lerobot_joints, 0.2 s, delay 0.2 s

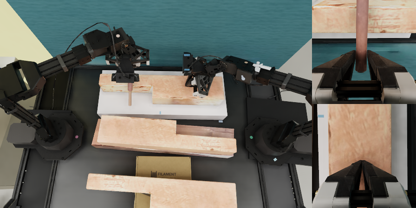R joints -29 -3 24 22 46 -46, 194 -88 154, 3 50 -87, 100 -2 2, 0. L joints 33 4 1 7 82 121, 238 140 214, 10 3 -99, -3 100 3, 18. Camera -182 29 915, 35 1 -94, 2 -100 0
{"right_j1.pos": -29.4, "right_j2.pos": -2.6, "right_j3.pos": 23.7, "right_j4.pos": 21.5, "right_j5.pos": 45.7, "right_j6.pos": -45.9, "right_grip.pos": 0, "left_j1.pos": 32.8, "left_j2.pos": 4.5, "left_j3.pos": 0.7, "left_j4.pos": 7.1, "left_j5.pos": 82.4, "left_j6.pos": 121.2, "left_grip.pos": 31}

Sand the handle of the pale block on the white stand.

{"right_j1.pos": -29.0, "right_j2.pos": -1.0, "right_j3.pos": 24.0, "right_j4.pos": 21.1, "right_j5.pos": 45.8, "right_j6.pos": -45.8, "right_grip.pos": 0, "left_j1.pos": 26.6, "left_j2.pos": 15.1, "left_j3.pos": -15.3, "left_j4.pos": 8.2, "left_j5.pos": 86.9, "left_j6.pos": 115.8, "left_grip.pos": 0}
